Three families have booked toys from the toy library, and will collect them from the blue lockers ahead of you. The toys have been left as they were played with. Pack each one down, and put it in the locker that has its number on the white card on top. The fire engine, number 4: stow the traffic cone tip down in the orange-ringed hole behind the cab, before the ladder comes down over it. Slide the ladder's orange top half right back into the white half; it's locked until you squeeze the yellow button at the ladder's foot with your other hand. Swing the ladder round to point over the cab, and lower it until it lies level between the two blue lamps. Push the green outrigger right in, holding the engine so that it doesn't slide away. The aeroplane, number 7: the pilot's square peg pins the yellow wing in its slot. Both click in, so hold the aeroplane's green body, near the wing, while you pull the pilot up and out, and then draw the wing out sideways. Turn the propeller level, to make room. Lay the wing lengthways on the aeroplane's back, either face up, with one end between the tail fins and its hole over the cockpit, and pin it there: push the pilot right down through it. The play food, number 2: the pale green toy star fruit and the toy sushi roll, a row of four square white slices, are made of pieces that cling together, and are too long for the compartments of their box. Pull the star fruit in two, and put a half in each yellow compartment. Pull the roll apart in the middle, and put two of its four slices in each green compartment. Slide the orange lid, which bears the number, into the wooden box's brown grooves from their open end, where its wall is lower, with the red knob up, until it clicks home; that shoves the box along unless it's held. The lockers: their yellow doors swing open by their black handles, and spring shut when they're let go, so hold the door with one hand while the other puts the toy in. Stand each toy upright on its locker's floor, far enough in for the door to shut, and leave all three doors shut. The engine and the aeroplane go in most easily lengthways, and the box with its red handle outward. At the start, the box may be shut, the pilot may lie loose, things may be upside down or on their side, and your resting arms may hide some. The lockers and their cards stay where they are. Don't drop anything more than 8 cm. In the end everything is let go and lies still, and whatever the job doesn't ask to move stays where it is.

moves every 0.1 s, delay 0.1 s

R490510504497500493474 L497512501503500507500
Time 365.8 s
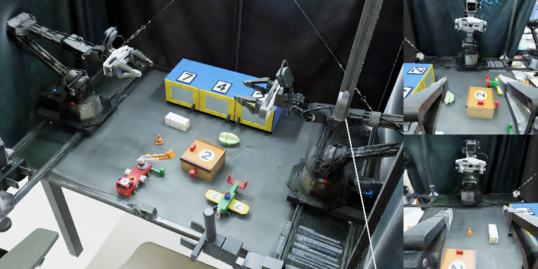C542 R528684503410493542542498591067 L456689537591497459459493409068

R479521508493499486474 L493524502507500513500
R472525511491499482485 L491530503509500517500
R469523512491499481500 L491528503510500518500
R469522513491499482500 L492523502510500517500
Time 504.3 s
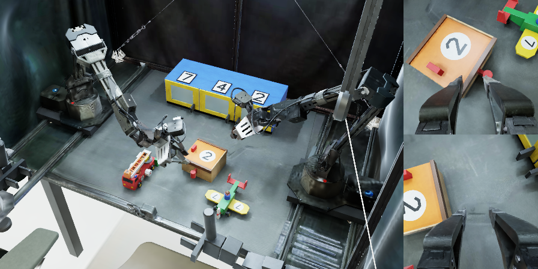C542 R529744518450575543572509568028 L490747489575565512508509401027

R500498519495520496500 L497506488502486484500
R500498519496520496500 L497505489502486484500
R499499519496520496500 L497505489502486484500
R498499518497520497500 L498505489502486484500
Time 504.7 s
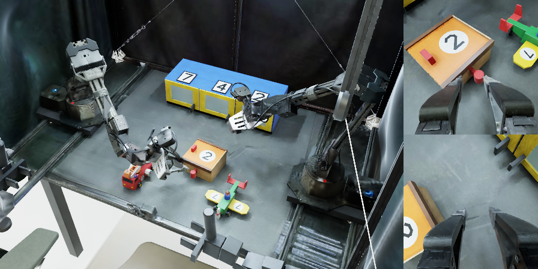C542 R531745524465581547588511546028 L488750485582551527528506404027

R499499519497521497500 L499506490502486485500
R499500518498521497500 L507510498502491490500
R499500518498521497500 L514513504501495494500
R500501518498521496500 L512509506501498497500
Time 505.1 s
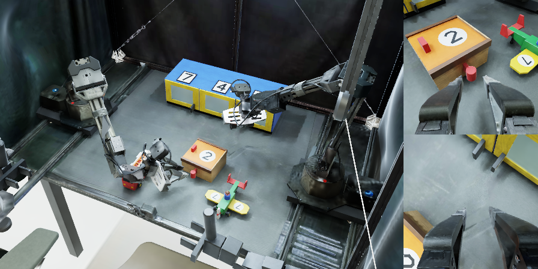C542 R532746530481585550598510520028 L488754481584539537540501408027

R500500519498522496500 L510504508501498498500
R500500520498522497500 L507499507
R500500520498522497500 L505499506
R502500521498523497500 L504499505
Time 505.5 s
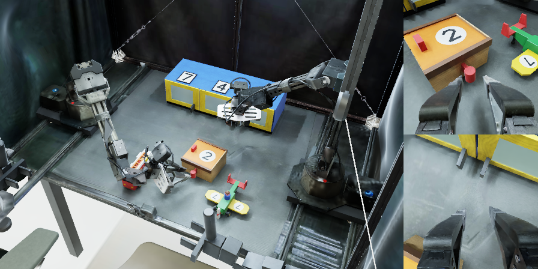C542 R532748535498587549600506494028 L490755481584538538541501409027

R502499520498523497500 L504499505
R502500520498522497500 L503499505
R503501519498521497500 L503499504
R502498515499514498500 L502500502
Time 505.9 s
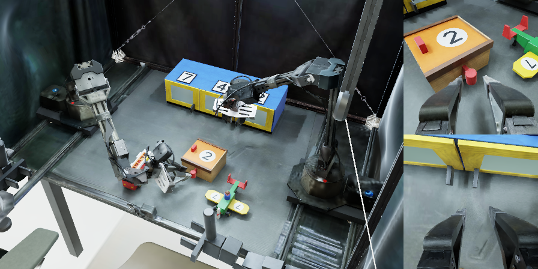C542 R533750540513589543594502467028 L491755482584537539542501409027

R501500511500507499500
R500501510501503500500
R501502509
R501502510502502500500
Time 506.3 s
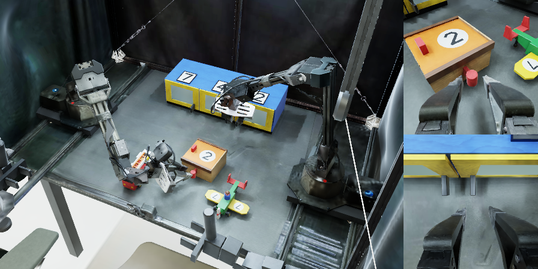C542 R534752543519590540591499459028 L491755482584536539542501409027

R501501510502502501500
R501502510
R501501509502502500500
R502499507
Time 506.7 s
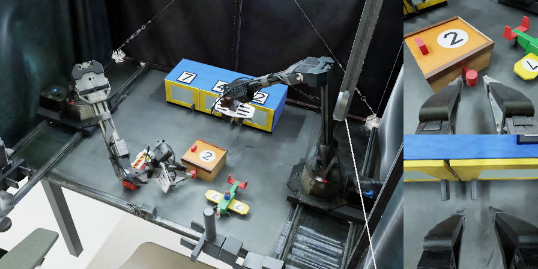C542 R534755544519590540591500458028 L491755482584536539542501409027

R500497506
R500495506
R500494506
R500494506
R500495506
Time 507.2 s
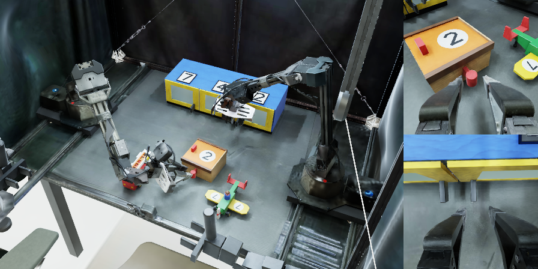C542 R535755545519590540590499457028 L491755482584536539542501409027

R499495505
R500497502
R500498501
R500498501
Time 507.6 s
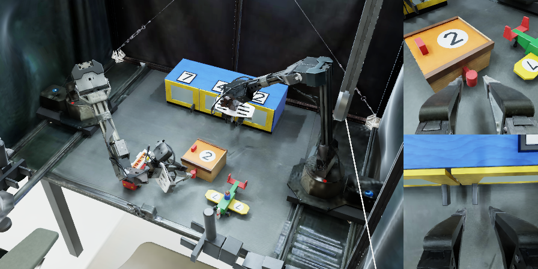C542 R534754546520589541590500457028 L491755482584536539542501409027

hold
R499498500
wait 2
R501504504 L503503503
R503507507 L506506504
R504510508 L508508506
R505512506 L506508505500499499500
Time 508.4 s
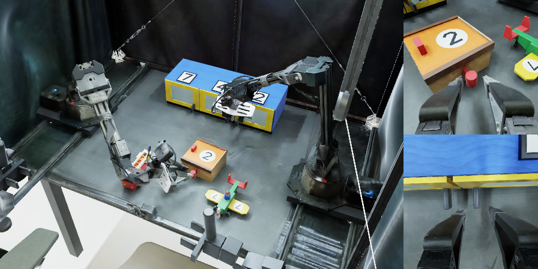C542 R535755548519589542590501457028 L492756483584536539542501409027

R504511504 L505507504
R504512502 L505506503
R504513502 L506504502
R503512502 L507505503
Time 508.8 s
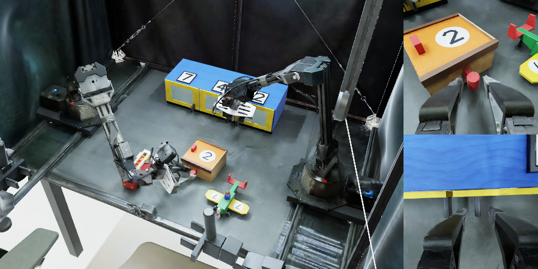C542 R536757550519589542590501457028 L494759484584536540543501410027

R505512500 L506505502
R504510499 L503503501
R503508497 L502501501
R504507497
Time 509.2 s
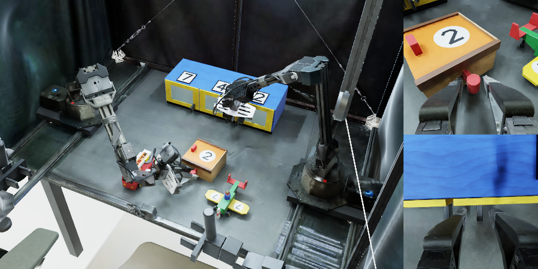C542 R536758551519589542590502457028 L496760485584536540543501410027

R504507497
R504507497
R504507497
R504506497
R503503498
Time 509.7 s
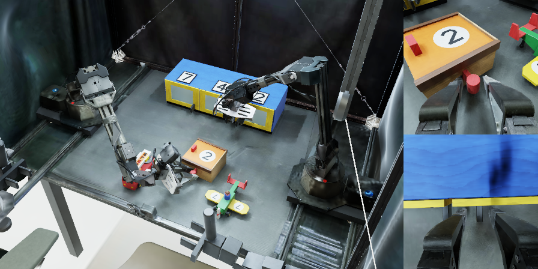C542 R536760551519589542590501457028 L496760485584536540543501410027

R502502498
R502502498
hold
hold
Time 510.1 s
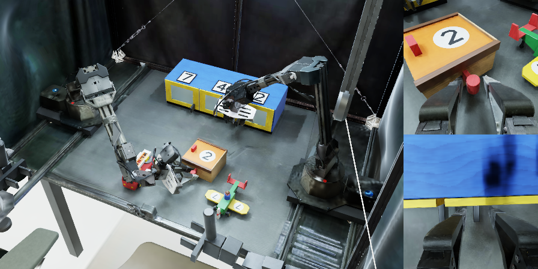C542 R537760550520589541590500457028 L496760485584536540543500410027

hold
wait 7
R499500500499499500479 L499501500500500500473
R499499500500499500479 L499501500500500500473
R500500500500500500490 L499501499500501500480
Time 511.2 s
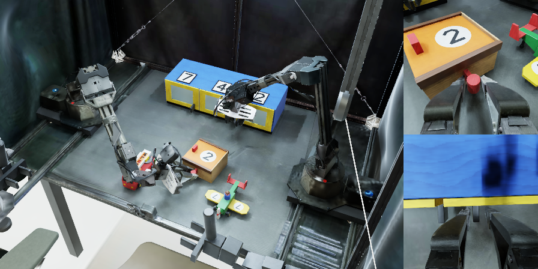C542 R536760550519589541590500457013 L496760485584536540543500410019

R501499500 L499500500501501500482
L499501500501501500482
L499500500501500500482
hold
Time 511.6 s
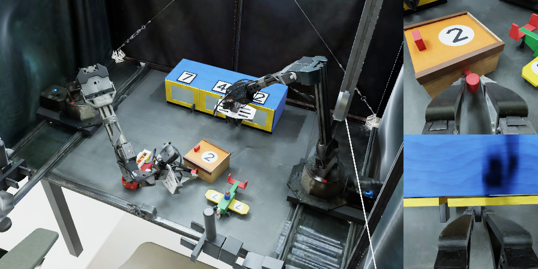C542 R536760550519589541590501457008 L496760485585536540543500410018

hold
hold
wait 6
R497499493500492500500
R495500483500484500500
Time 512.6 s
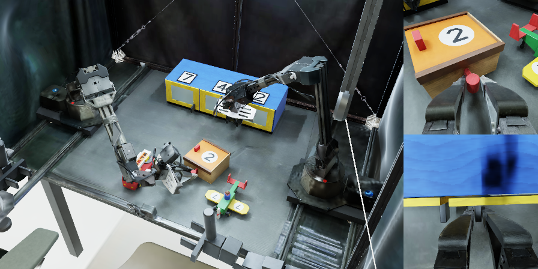C542 R536760550519589541591500458008 L496760485584535540543500410018

R495500476500478500500
R495500474500476500500
R497499473500476501500
R498500473500476501500
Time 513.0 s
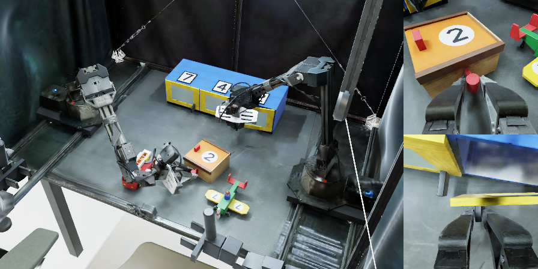C542 R535760543510589544598499479008 L496760485584535540543500410018

R500499473500476501500
R501499472500476501500
R504500472500476501500
R505500473500476501500
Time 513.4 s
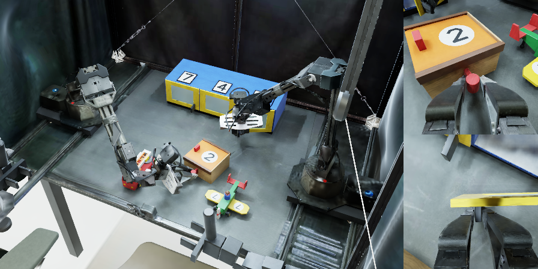C542 R536760534498589545600499507008 L496760485584535540543500410018

R507499474500476501500
R508500475500477501500
R509500475500477501500
R510500476500476501500
